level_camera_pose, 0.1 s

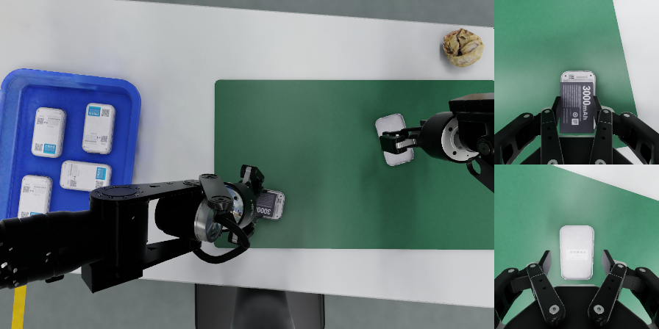R 300 634 72, -5 98 17, 96 0 28, 74. L 18 643 -69, 36 93 -6, -19 1 -98, 47. Camera 695, -1 100 1, 100 1 0
R575659268495598517596500528074 L504661233536593494481501402047

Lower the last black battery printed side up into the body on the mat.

L505661232536593493482500402040
